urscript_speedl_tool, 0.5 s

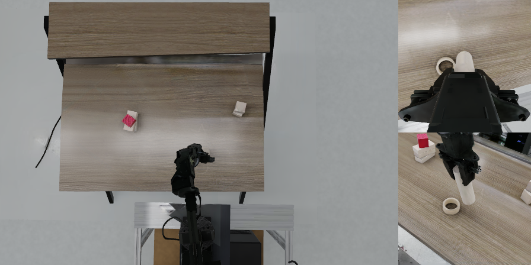R 0 1036 12, 23 96 14, 96 -21 -16, 29. Camera 1150, 0 100 7, 100 0 0

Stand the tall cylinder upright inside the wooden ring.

speedl(in_tool([-0.017, -0.046, -0.002, -0.06, 0.07, -0.01]), a=5)
rq_move(255)
